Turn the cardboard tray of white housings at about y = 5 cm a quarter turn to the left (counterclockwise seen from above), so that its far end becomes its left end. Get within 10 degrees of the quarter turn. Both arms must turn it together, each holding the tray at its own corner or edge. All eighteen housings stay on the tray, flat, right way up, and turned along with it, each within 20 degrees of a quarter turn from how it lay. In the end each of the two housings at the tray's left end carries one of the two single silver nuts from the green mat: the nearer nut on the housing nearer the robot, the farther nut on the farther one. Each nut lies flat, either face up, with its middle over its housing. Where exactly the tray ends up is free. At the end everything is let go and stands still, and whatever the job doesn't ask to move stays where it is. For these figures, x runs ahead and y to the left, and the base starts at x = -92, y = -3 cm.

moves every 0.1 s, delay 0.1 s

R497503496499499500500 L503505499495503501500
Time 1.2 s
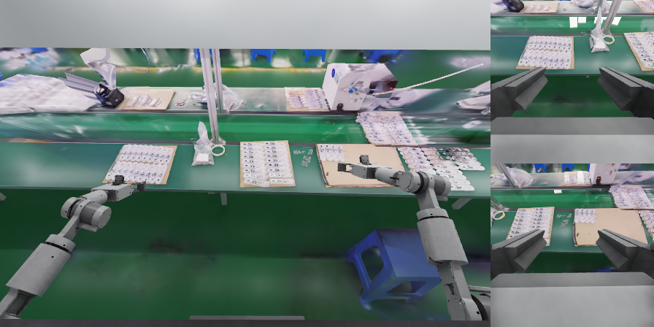C549 R607687412498567575600503500075e614640271 L381700400502567574600500497074e375641259 E500548

R495508493498499500500 L503512497490505502500
R494508493498499499500 L503510498490505502500
R494508492498499499494 L503510498490505502494
R494509491498499500494 L504512497489506502494
R494509492498499500495 L503510498491505501495
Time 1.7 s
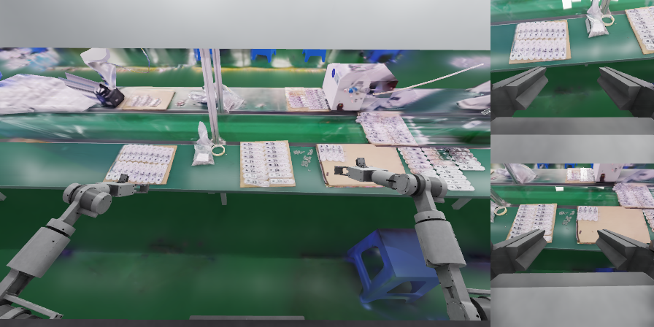C549 R603689409496568574600503503074e613640270 L384704398505578563599503489073e371640268 E500548

R494508493497499499500 L503510498490505501500
R493508492497499499500 L504512497489506502500
R495508492 L504510499491505502500
R494509492498499500495 L504511498490505501495
R494510491497498500495 L504512497489506501495
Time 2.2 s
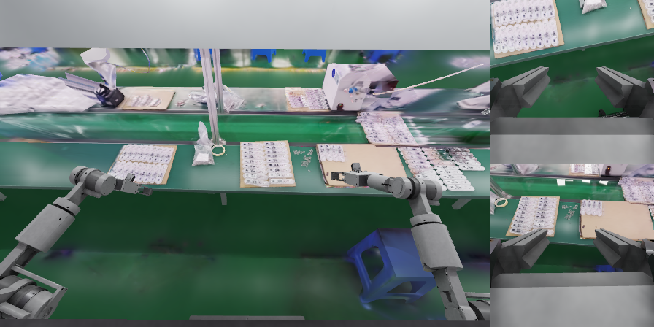C549 R598693405495571571600501506068e611641268 L387711397508589545597503476067e368636283 E500548

R495508493 L504509499490505502500
R495508493498499499500 L504509498490505502500
R493509491497499499500 L505511498490506502500
R494508492 L505510499490505501500
R494508492498499500494 L505510499490505501495
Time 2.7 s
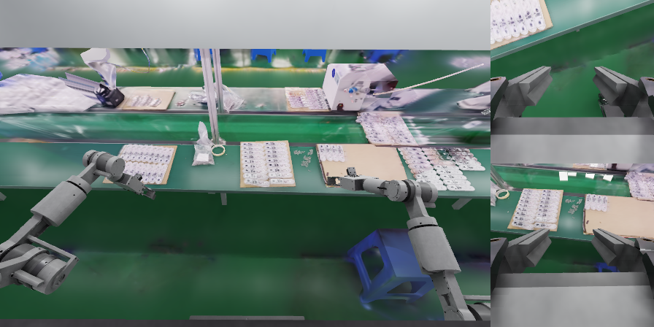C549 R594697401494573568600500509063e610641267 L389718395508596525594501465062e371629298 E500548

R494509492498499499494 L505510499490506502495
R495508493498499499495 L506509499490505501495
R495507493498499500500 L506508499491504501500
R495507493498499500500 L505509499492504501500
R495507493498499499500 L504508499492504501500
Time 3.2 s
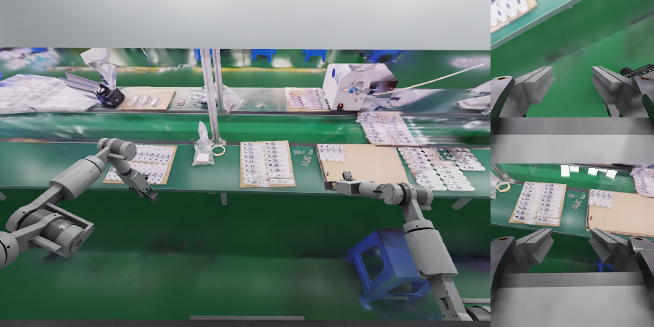C549 R591700398493575566599499511057e609641265 L391723393506600506590498456057e378620315 E500548

R497507494 L505506500493503501500
R498506495498500500495 L505505501495503501494
R497505495498500500495 L505506500495503501494
R497505496 L504505500495502500500
R498505496499500500500 L507501503496502500500
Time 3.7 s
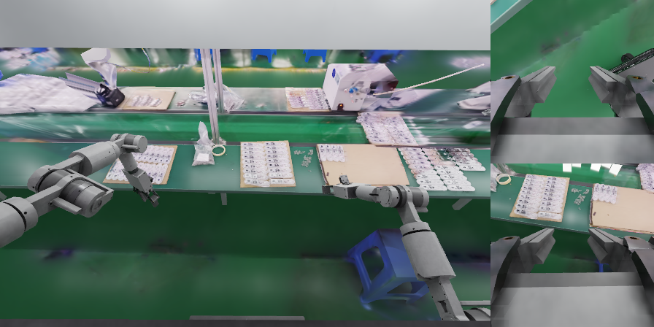C549 R588703394493577564599499513052e608643264 L392727392503600493586494450051e390606330 E500548

R499507496 L504507501496502500500
R499506497499500500500 L503507499496502500500
R499505498 L502505500497501500500
R500504499499500500500 L502506500497501501500
R500504498 L502506499497501501500
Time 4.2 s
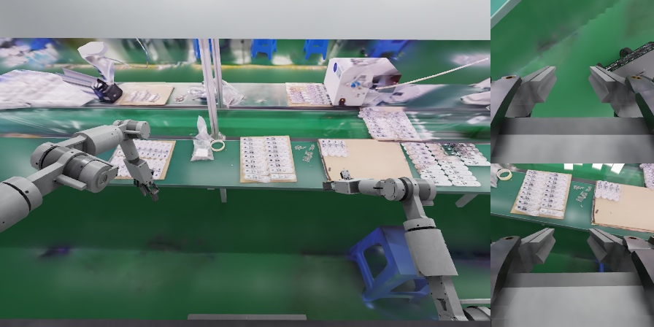C549 R588694393492578563599498515052e610642266 L397718392502599487585492448050e396596337 E500548

R500505498499500500500 L502506499497501500500
R500505498 L502506499497501500500
R500505499 L502506499497502500500
R500505498499500500500 L501506499497502500500
R500505498 L501506500
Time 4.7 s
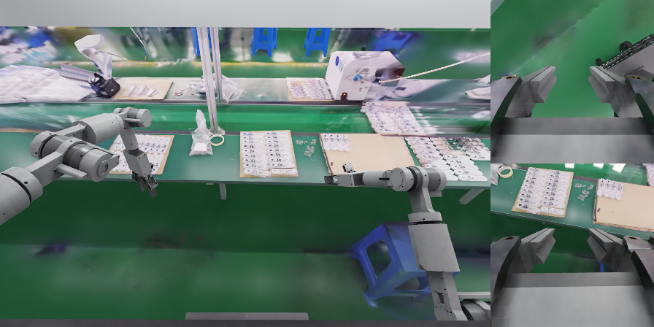C549 R585684390491578562599499516052e606643268 L396709390500598481583489445050e396591338 E500548

R500505499 L502507500498501500500
R499503498499500500500e497525514 L501505499497501500500
R499504498e497529517 L502506499496501500500
R500504499e497529518 L502506499497501500500
R501504500e498520513 L501505500
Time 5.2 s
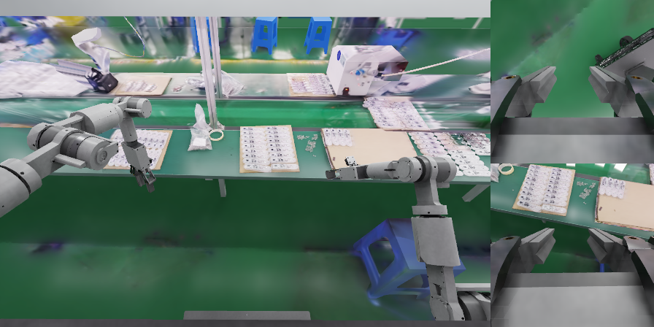C549 R585677389492579561599498516052e606643271 L397702392498597477581488443050e397588342 E500548

R501503500e499511509 L501504500
R502502500 L501503501e498507499
R502501500 L501502500e496508498
R502502500 L500503499
R502502500 L500503498
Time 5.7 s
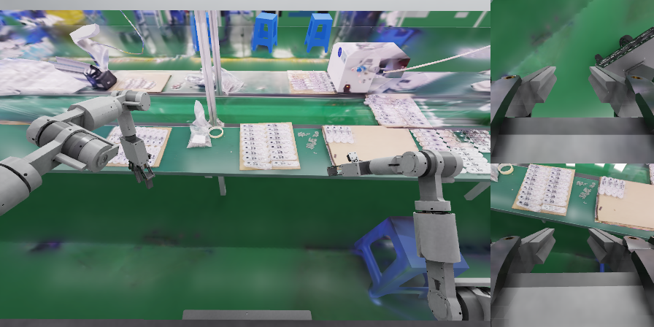C549 R583669387490579561598498518052e606640271 L395693385499597476582487444050e398582336 E500548

hold
hold
hold
L500500502e500502499
L500498508502503500500e499504499
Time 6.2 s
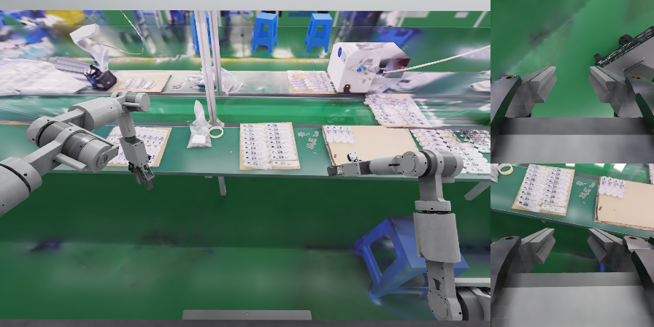C549 R583669387490579561598498517052e606640271 L395694385499597476582487444050e397582336 E500548

L501496515504507500500e499506498
L503494521506511500500e499508496
L506492525508514500500e498511495
L511491526509517500500e498512494
Re499501505 L518489525508521500500e497513494
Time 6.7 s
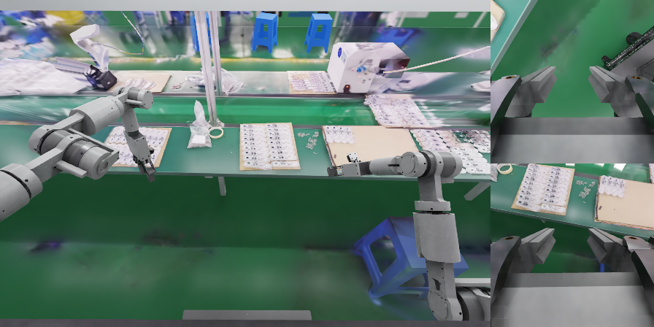C549 R583669387491579561598498517052e606640271 L397691396496599487570494429050e396587334 E500548

Re499503506 L526490520507524500500e496516493
R500502501 L535492513507527500500e496518491
L543495503506530500500e495519488
L548499492505532500500e496519488
L553502480503534500500e497518488
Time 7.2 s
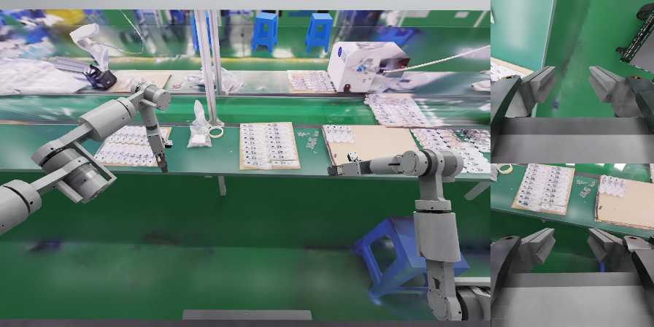C549 R583668386491579561598498517052e606640272 L416685403494600504527505404050e395594330 E500548

L555507468501535500500e498517488
L555511457499534500500e499516488
L551514448498533500500e499515488
L545515443497531500500e498514488
L538515441496528500500e499512489
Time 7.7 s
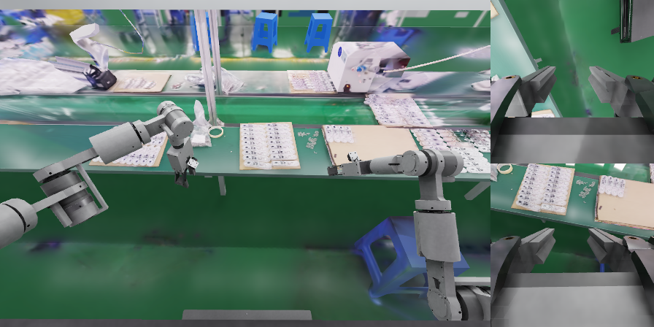C549 R583668386491579561598498517052e606639272 L441687387497600508470507405050e394602325 E500548

L531513443495525500500e500510490
L523511450496521499500e499509491
L515509462497515499500e499507493
L508506477498508500500e501503496
L503503490499503501500e502500498
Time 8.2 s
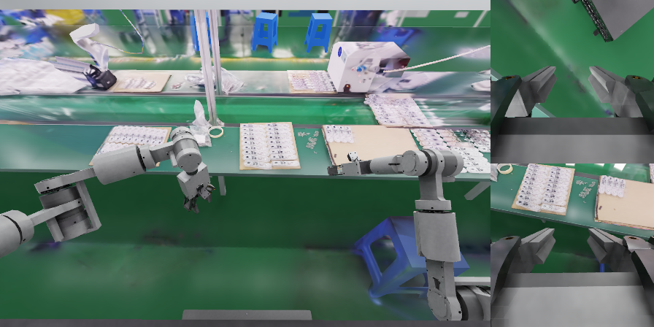C549 R583668387491579561598498517052e606639272 L457693361501600502434502425050e393608320 E500548

L501501497
hold
L500501498
L500502498
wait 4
R493505493498498499500e498500500
R473518472493494498500e495502492
R450533444488489497500e491505481
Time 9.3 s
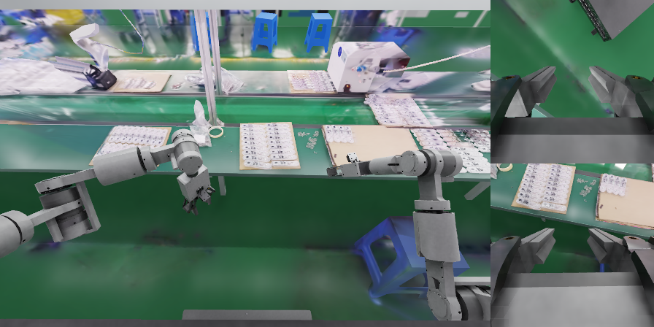C549 R581670384490581558598498519052e605640270 L457694359499600501432501427050e393608320 E500548

R434543417485485495500e488506470
R428546393482482494500e486506462
R429542375481480493500e484505459
R437532367481479493500e484503457
R449521368483479493500e485500459
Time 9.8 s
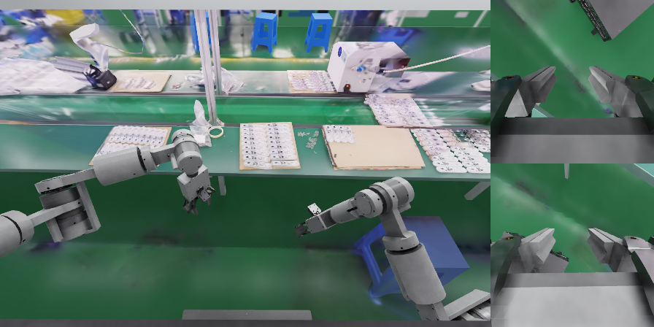C549 R547691332486595528587498549052e599642255 L457694359499600501432501427050e393608320 E500548

R462511378486481493500e487499462
R474503396488484494500e489498468
R484498422491488496500e491497476
R491498454495493498500e495498485
R497499483499497499500e498500494
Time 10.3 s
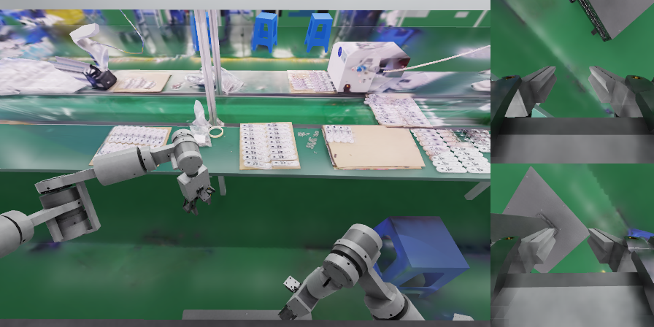C549 R532694279492600503569503572052e593641239 L457694359499600501432501427050e393608320 E500548

R500500497
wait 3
B505499499
B510498499
B515497499
B518496500
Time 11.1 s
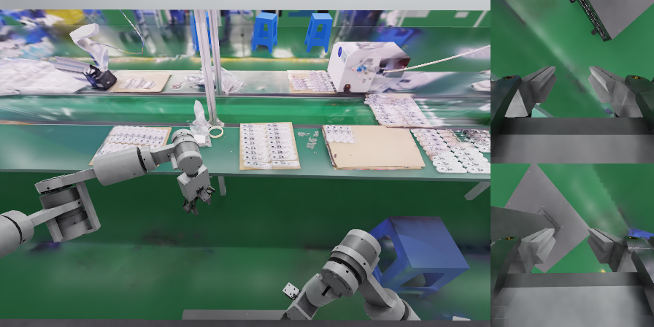C549 R532694276492600503568503573052e593641237 L457694359499600501432501427050e393608320 E500548

B520496500
B520495500
B520495500
B521495500
B521495500
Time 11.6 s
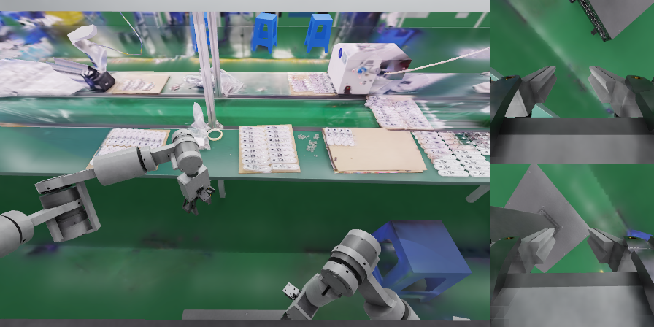C548 R529693281493600503570503571052e590639241 L456692366499600501430501428050e391606328 E500548

B521495500
B521495500
B520495500
B520494500
B520494500
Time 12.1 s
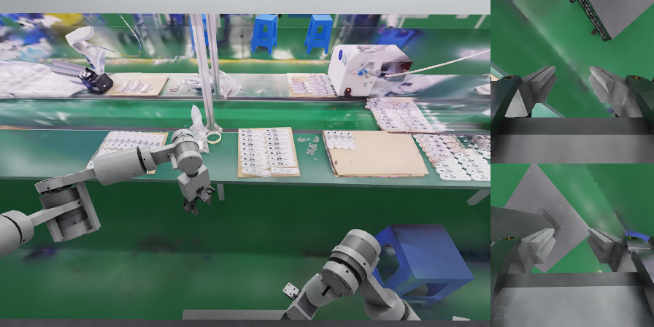C548 R531691280493600503570503572052e591638240 L457691364499600501431501428050e393605327 E500548

B520494500
B521495500
B521495500
B521495500
B521495500
